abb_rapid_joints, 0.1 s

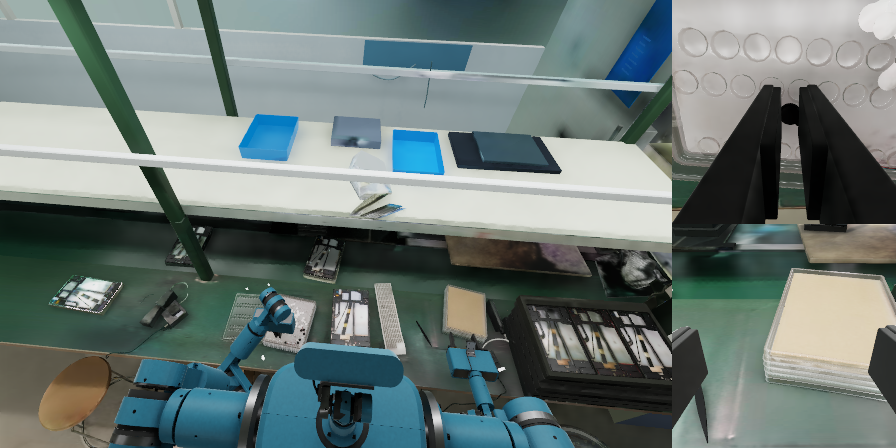R joints 70 -90 77 116 -31 -29 -153, 387 -429 140, 94 -2 -34, -2 -100 2, 72. L joints -101 -97 132 -115 -3 128 -41, 374 260 54, 0 0 -100, -5 -100 0, 7. Camera -111 16 1252, 67 4 -74, 8 -100 2
T_ROB_R: MoveAbsJ [69.9,-90.4,76.6,116.2,-31.2,-29.2,-153.5], vmax, fine, tool0;
T_ROB_R: g_MoveTo 72.0;
T_ROB_L: MoveAbsJ [-100.7,-96.7,131.7,-115.5,-2.6,128.1,-41.2], vmax, fine, tool0;
T_ROB_L: g_MoveTo 7.2;

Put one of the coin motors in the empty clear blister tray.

T_ROB_L: MoveAbsJ [-100.9,-96.8,131.7,-115.9,-2.6,128.6,-41.2], vmax, fine, tool0;
T_ROB_L: g_MoveTo 1.3;
